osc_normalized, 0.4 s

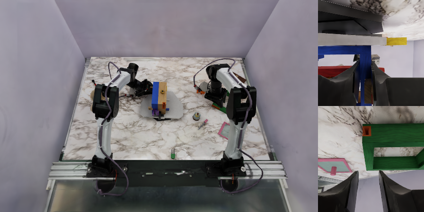R 361 -329 66, -14 -23 -96, 84 -54 0, 35. L 439 60 72, -3 -70 -72, 100 -5 1, 16. Camera -162 46 951, 50 -1 -87, -1 -100 1

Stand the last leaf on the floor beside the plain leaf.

[-0.007, -0.013, -0.067, 0.000, 0.000, 0.000, 0.13, 0.000, 0.000, 0.000, 0.000, 0.000, 0.000, 1.00]
